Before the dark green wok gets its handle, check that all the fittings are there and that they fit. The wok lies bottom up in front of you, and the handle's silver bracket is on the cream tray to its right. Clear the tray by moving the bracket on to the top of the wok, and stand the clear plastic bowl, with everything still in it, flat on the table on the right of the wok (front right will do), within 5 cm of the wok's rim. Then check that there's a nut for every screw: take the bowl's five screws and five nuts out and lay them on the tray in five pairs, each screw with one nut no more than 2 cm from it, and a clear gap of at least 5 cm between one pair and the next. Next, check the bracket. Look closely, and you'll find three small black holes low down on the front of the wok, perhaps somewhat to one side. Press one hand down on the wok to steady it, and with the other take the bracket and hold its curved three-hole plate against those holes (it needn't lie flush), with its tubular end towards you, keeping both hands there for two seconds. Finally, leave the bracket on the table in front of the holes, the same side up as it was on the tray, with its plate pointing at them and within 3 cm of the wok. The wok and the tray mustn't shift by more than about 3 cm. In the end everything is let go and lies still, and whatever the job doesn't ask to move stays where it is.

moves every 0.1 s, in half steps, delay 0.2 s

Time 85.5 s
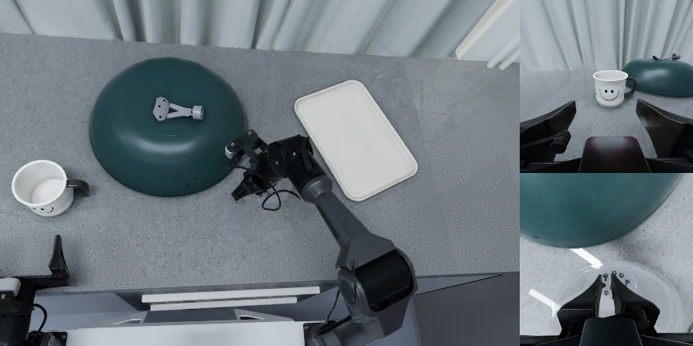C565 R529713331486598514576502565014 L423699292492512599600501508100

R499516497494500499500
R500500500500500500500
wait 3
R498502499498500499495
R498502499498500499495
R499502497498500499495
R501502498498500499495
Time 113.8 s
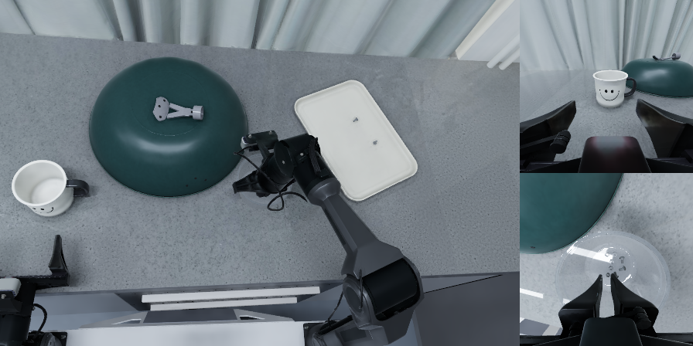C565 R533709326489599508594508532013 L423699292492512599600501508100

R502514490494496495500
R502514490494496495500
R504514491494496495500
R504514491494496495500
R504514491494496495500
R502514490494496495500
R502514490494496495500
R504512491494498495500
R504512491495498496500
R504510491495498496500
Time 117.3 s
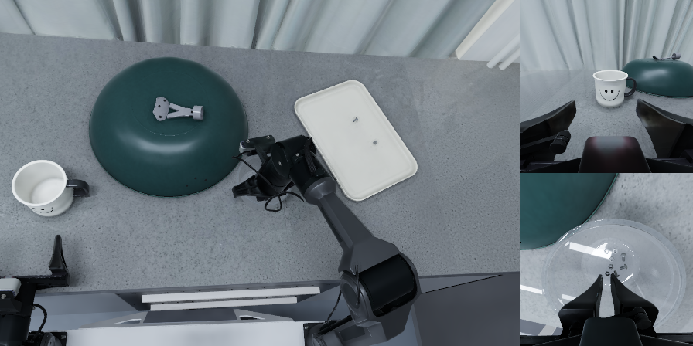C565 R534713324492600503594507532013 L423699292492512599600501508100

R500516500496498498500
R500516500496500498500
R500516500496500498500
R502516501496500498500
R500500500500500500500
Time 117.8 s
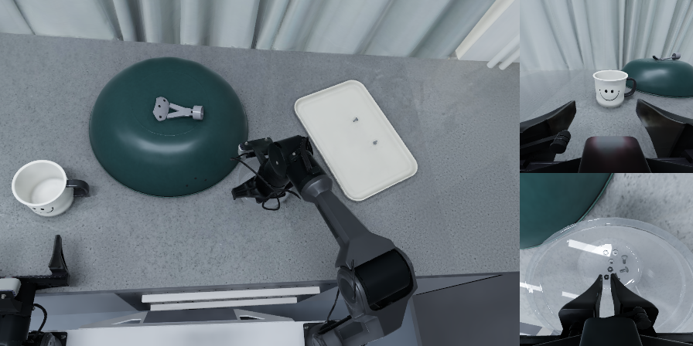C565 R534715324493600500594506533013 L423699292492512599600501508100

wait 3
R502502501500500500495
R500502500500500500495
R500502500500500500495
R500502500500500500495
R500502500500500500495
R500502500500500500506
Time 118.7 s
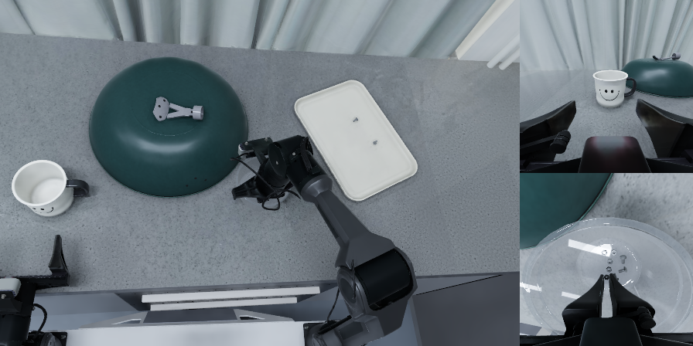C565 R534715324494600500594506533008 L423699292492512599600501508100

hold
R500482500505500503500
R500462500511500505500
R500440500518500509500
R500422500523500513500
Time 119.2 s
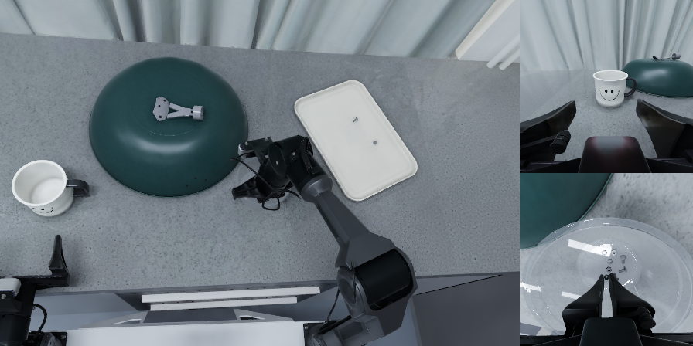C565 R534714324493600501594506533008 L423699292492512599600501508100

R501408503528500516500
R500400504530500516500
R502410505526502515500
R501424507523502513500
R498452508515502511500
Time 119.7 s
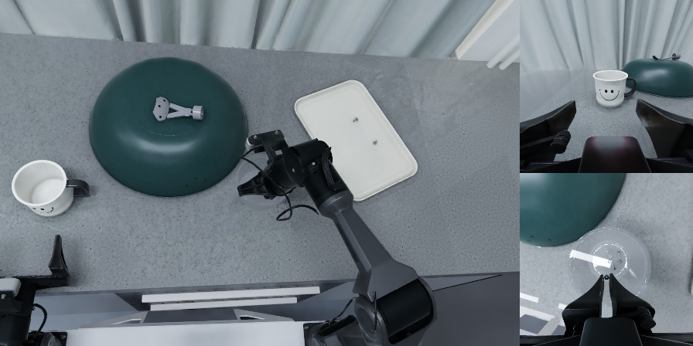C565 R535698324485597518593507535008 L423699292492512599600501508100

R498470510509502509500
R498480510506502505500
R496484509506502505500
R496484509506502505500
R496484509506502505500
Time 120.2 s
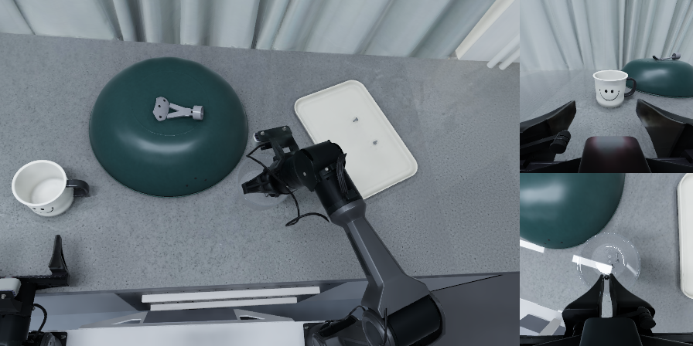C565 R535694324483596522593508536008 L423699292492512599600501508100

R496484509506502505500
R496484509506502505500
R496484509506502505500
R496484509506502505500
R496486509505502504500
R496490509505502504500
R497494507
R497496505
R497498505
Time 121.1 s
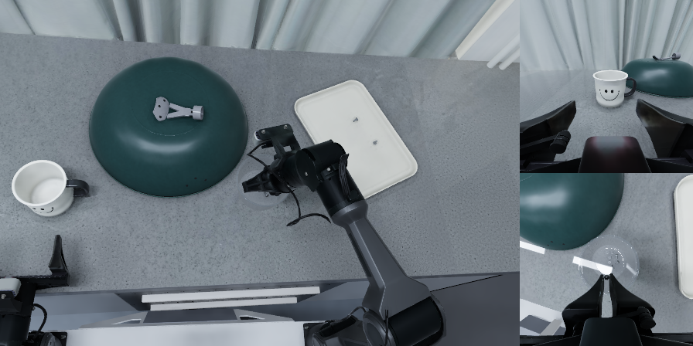C565 R535692324482596523593508535008 L423699292492512599600501508100

R497496505
R497498505
R497498505
R497498505
R497498505
R497498505
R498498504
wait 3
R526502515500506500500
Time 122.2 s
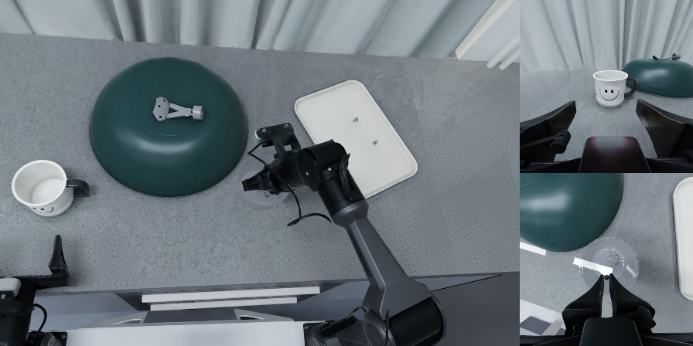C565 R535692325482595524593509535008 L423699292492512599600501508100

R553502528501514498500
R548502525501512498500
R553502528504512497500
R561502534504514497500
R572504539504516497500
R576504541502518496500
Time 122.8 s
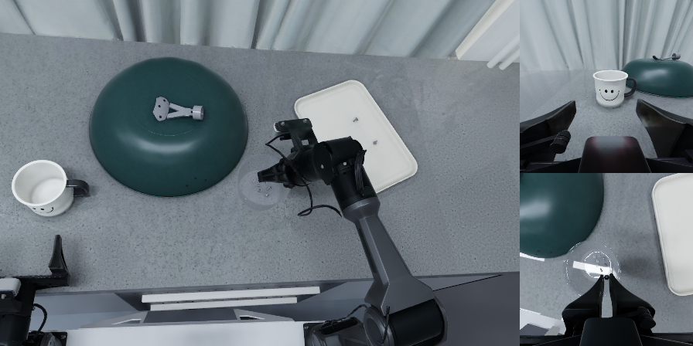C565 R545692330485595528596508525008 L423699292492512599600501508100

R577506543502518496500
R577506543502518496500
R550506530502512496500
R550504530504512497500
R559502535504514497500
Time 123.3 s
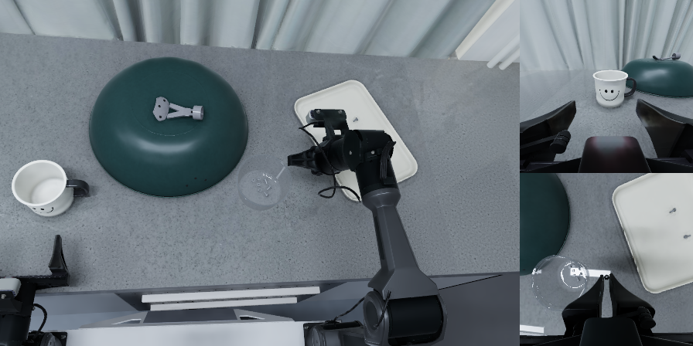C565 R561692338490595531599506511008 L423699292492512599600501508100

R575502542504518495500
R581502543504518495500
R581502543504518495500
R581500543503518495500
R581498543504518495500
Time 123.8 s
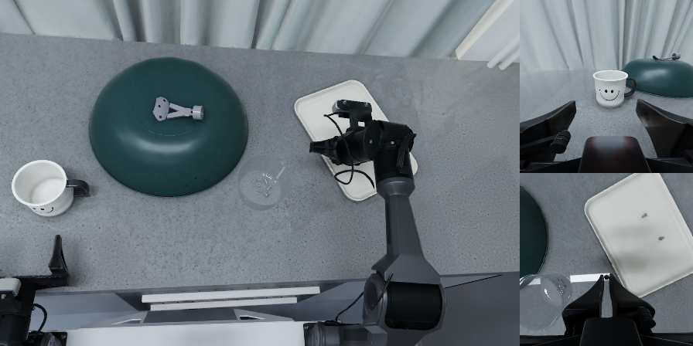C565 R575693345496594534600505499008 L423699292492512599600501508100

R582496541505518494500
R583496540503518493500
R584494542504520491500
R585494540505520494500
R585494536505520494500
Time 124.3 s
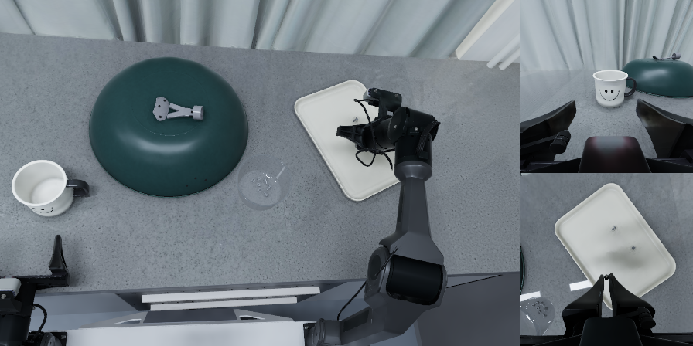C565 R591693354502593536599503485008 L423699292492512599600501508100

R579508533501520494500
R576522532498520495500
R552544520495514497500
R531560508492508498500
R515550505495502497500
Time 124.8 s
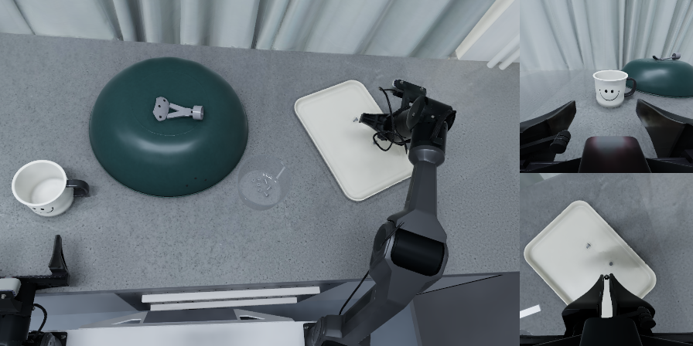C565 R606699362508594534596502471008 L423699292492512599600501508100

R508540502495500497500
R506526501
R507518499
R505506498
R505498498503500495500
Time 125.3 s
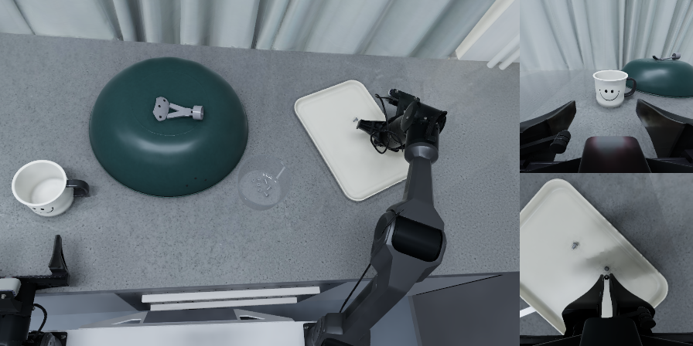C565 R607709362507595530595502470008 L423699292492512599600501508100

R505492498503500495514
R504490497503500495509
R504488495
R503488495
R502486496
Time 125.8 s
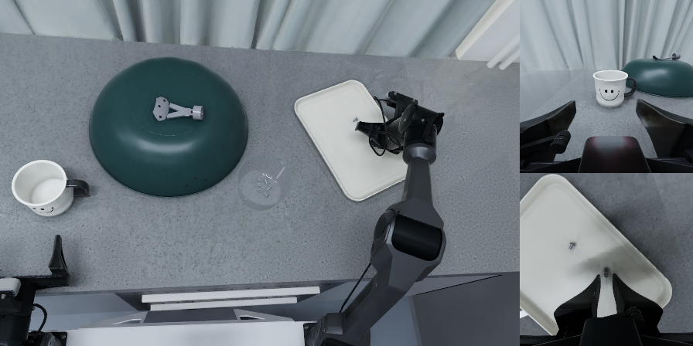C565 R608711363508595530595502470017 L423699292492512599600502508100

R502486496
R502484496
R503454495504498495500
R501424494507498494500
R475402482507492494495
R448392469507484494495
R425420462503478495500
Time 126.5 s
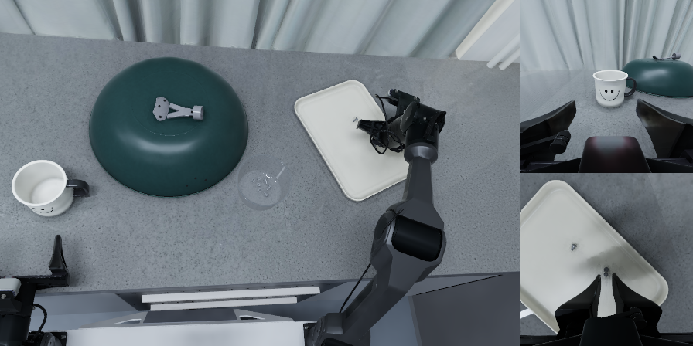C565 R607705362508594532595502470015 L423699292492512599600502508100

R412450462500472496500
R411474464499472497500
R412488461496474498500
R412488461496474498500
R412488462497474496500
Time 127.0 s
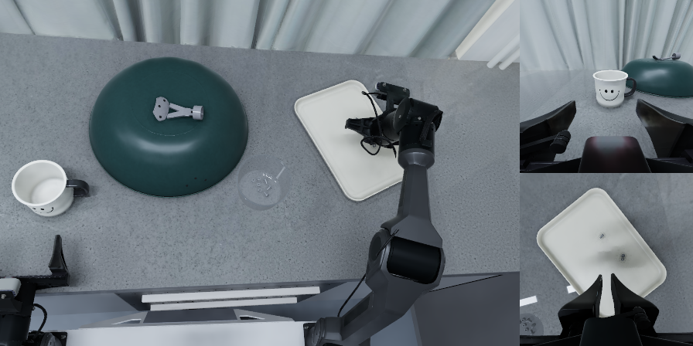C565 R592696356505594533599500486013 L423699292492512599600502508100

R413488463497474496500
R412490462496474498500
R414492461496474498500
R416492458495474497500
R416492458495474497500
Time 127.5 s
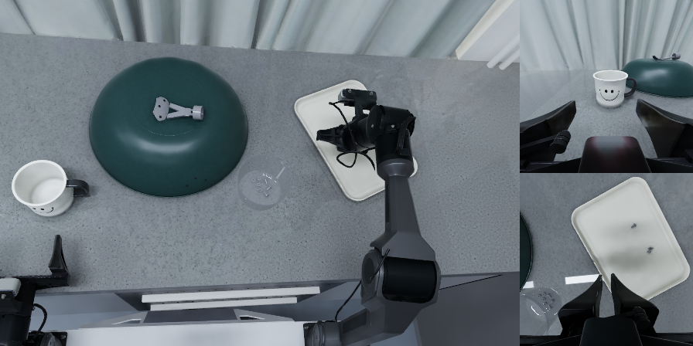C565 R574694350499595532600500503013 L423699292492512599600502508100

R418494459495474497500
R418494459497474496500
R419496457497474496500
R420496458499476497500
R421496460499476497500
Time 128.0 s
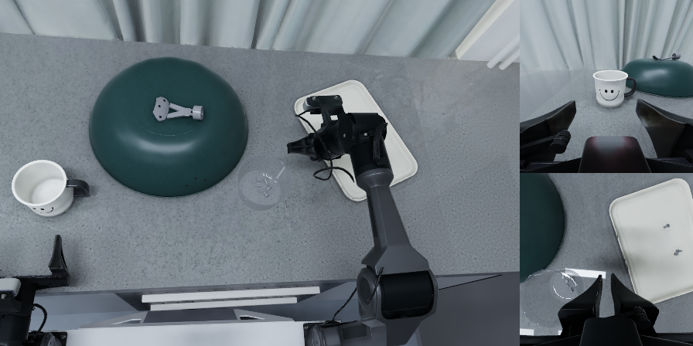C565 R554692343492595530597501522013 L423699292492512599600502508100

R421496460499476497500
R423496461499476497500
R427512463494478495500
R430528467490480493500
R440534472488482492500
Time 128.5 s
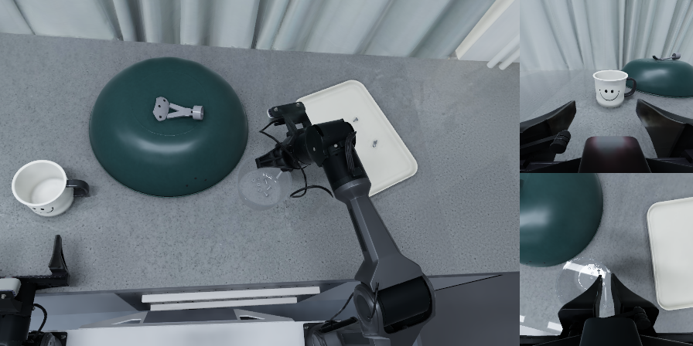C565 R537692336486595528592502538013 L423699292492512599600502508100

R463554485488488492500
R481562493491494491500
R494564499494498493500
R495556502496498494500
R497538501498498495500
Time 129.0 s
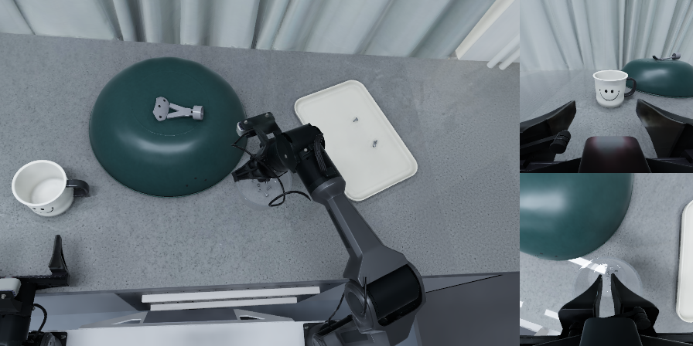C565 R531701334487597522590502543013 L423699292492512599600502508100

R498530499498498495500
R499528497498498495500
R499528497498498495500
R502528496496498494500
R502526496498498495500
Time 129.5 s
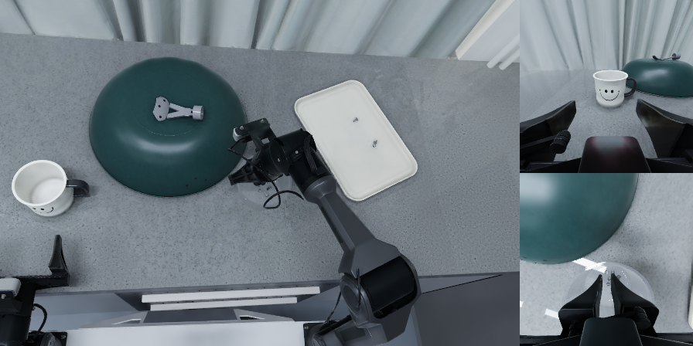C565 R530707334488597521590502543013 L423699292492512599600502508100

R502524496498498495500
R502524496498498495500
R502520496498496495500
R503514495498496495500
R503510495498496495500
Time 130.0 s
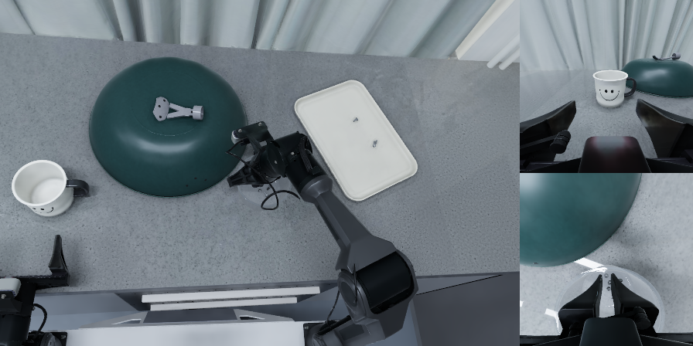C565 R530710335488597520590502543013 L423699292492512599600502508100

R503508495
R503506495
R503506495
R501506494
R501506494
R503504495
R503504495
R503504495
R503504495
R503504495
R503504495
R503504495
R503504495
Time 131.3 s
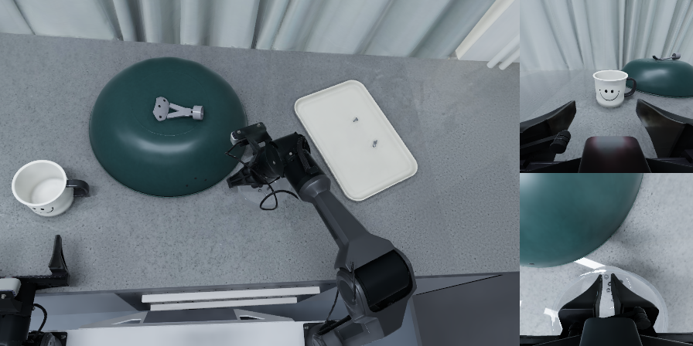C565 R530711335489597520590501544013 L423699292492512599600502508100

R503504495
R503504495
R502502496
R502502496
R502502496
R502502496
R502502496
R502502496
R502502496
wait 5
R499502497
R499506497497500501500
R498508499
R499510502497502501500
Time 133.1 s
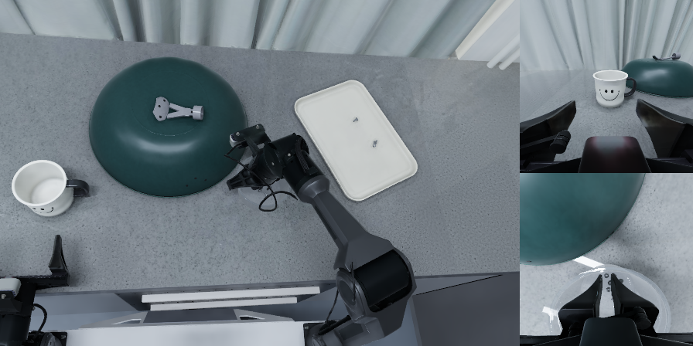C565 R530712334490598519589500545013 L423699292492512599600502508100

R498514499496502500500
R498514499
R498514499496502500500
R497514501
R500500500500500500500
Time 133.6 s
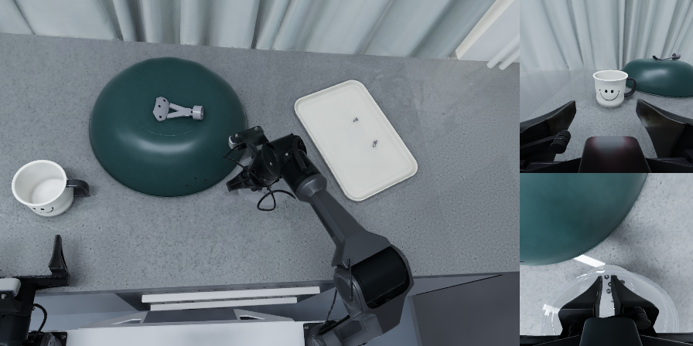C565 R530714333491598517589500545013 L423699292492512599600502508100

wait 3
R500496500
R500490500504500502500
R500488500
R499488502
R499488502
R499496502
R499502502500500500500
R499502502
R499506502498500499500
R499510502
R499514502496500498500
R499518502
R499522502495500497500
R500526500493500497500
R500524500493502497500
R502524496493502497500
R500500500500500500500
hold
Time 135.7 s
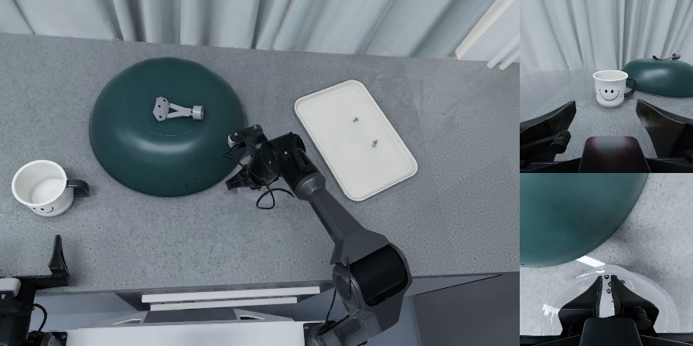C565 R530714334491598517589500545013 L423699292492512599600502508100

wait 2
R500504500498500499495
R500504500498500499495
R500504500500500500495
R499504497500500500495
R499504497
R498504499
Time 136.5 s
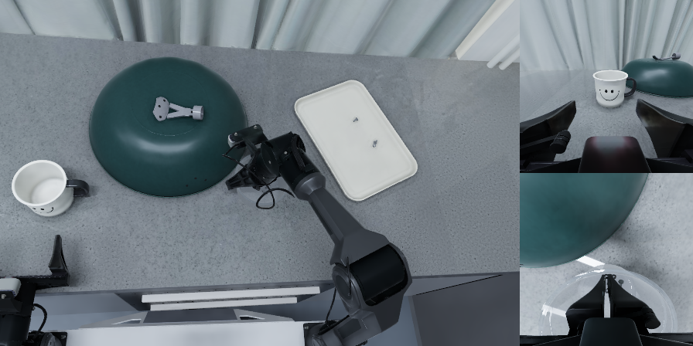C565 R530714334492598518589500545000 L423699292492512599600502508100

R498504499
R499504497
R499484497503500504500
R499464497508500506500
R504444491511500505500
R507424486514500509500
R511410477512500508500
R516402470510500507500
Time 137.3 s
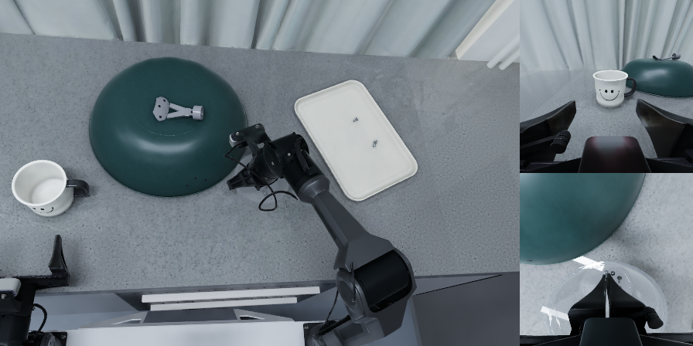C565 R531708333490597521589499546000 L423699292492512599600502508100

R515414474508502506500
R512426479506502505500
R506454492506502505500
R503472499505502504500
R500484504
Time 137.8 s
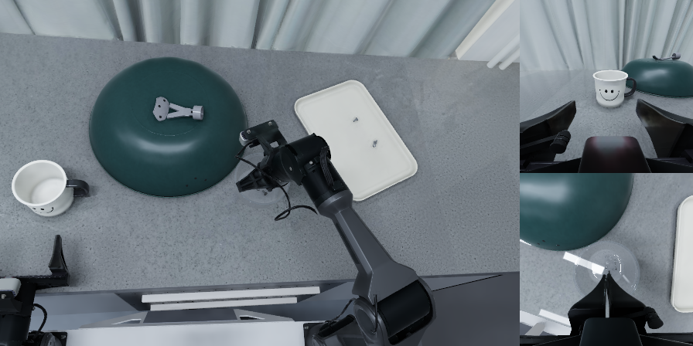C565 R533694328488596524589499546000 L423699292492512599600502508100

R499486506
R498486508
R499486506
R498486508505502504500
R498486508505502504500
R498486508505502504500
R498486508
R498486508
R497488505
R498490504
R498494504
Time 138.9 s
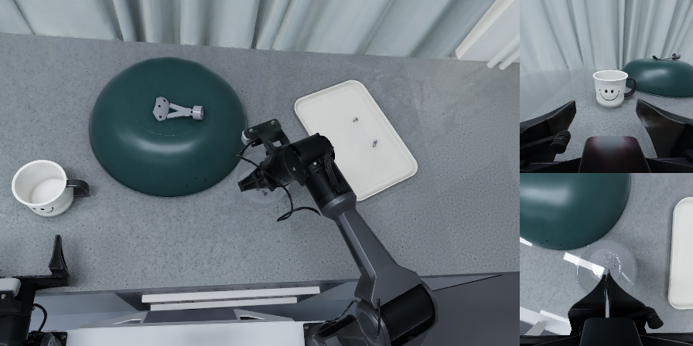C565 R534693328488596525589499546000 L423699292492512599600502508100

R498496504
R497498501
R497498501
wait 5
R499506502497510501513
R498516504495520502513
R496526503489532504509
R496536503487538505500
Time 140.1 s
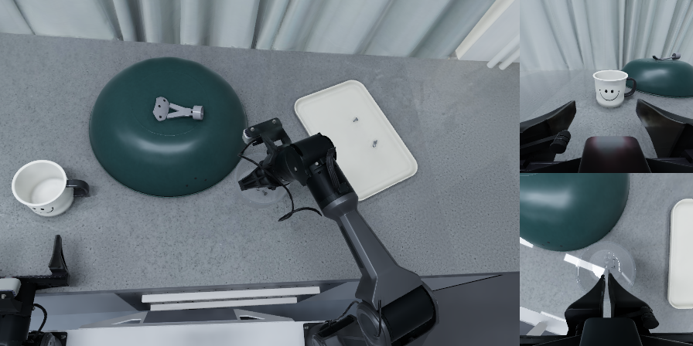C565 R534692328487596526591501542012 L423699292492512599600502508100

R496542503486542502500
R497546501484544501500
R498550499484544501500
R501550498482542500500
R501550498482542500500
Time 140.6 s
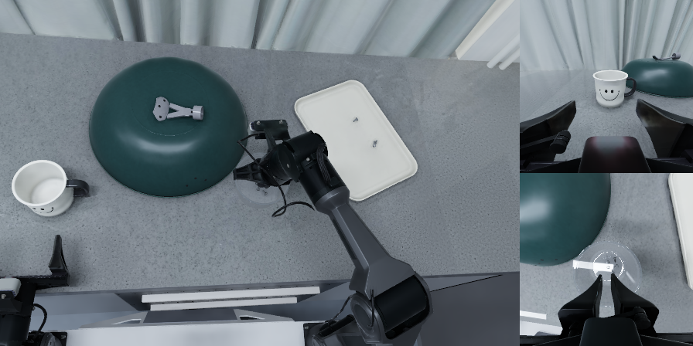C565 R533698329490597521599507512013 L423699292492512599600502508100

R502548496483540499500
R500538496487528498500
R501534494489524499500
R501532494489520499500
R502532492487520498500
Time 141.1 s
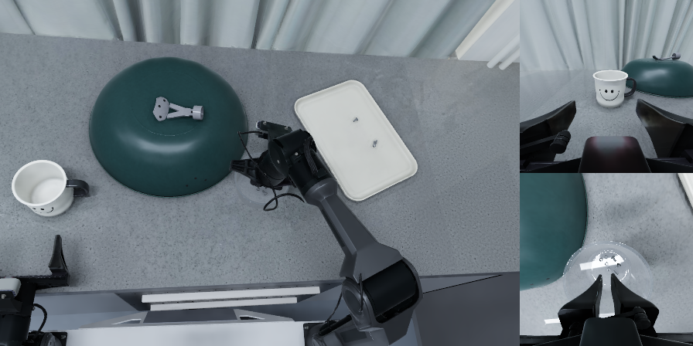C565 R532705329493599515599509487013 L423699292492512599600502508100

R500532491487518498500
R502530490487518498500
R502528490488518497500
R502526490490516498500
R504522491492510498500
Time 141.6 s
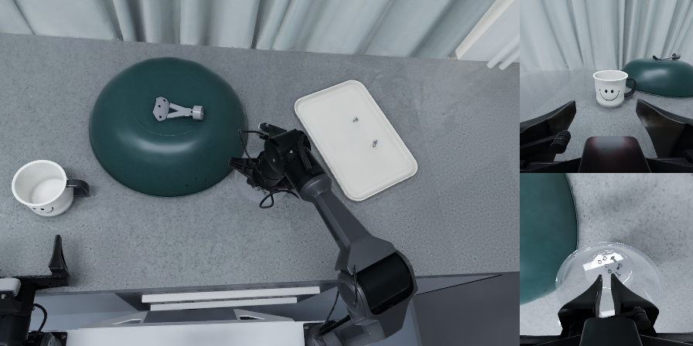C565 R532709329494599511596509473013 L423699292492512599600502508100

R504516491493504497500
R505514489493502497500
R507512490493502497500
R507510490495500496500
R507510490495500496500
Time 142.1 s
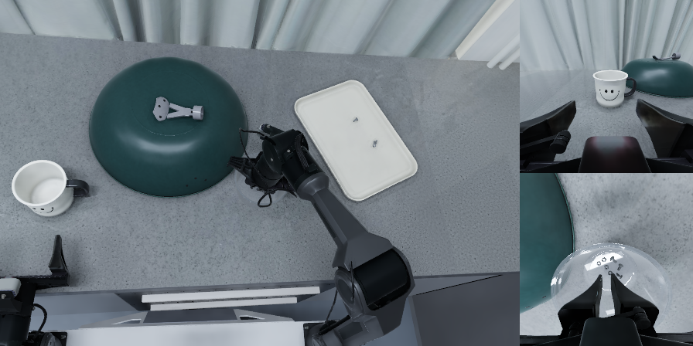C565 R531710329494599510595509469013 L423699292492512599600502508100

R507510490495500496500
R507510490495500496500
R507510490495500496500
R506508492
R505506494
R504504495
R502504496
R502502496
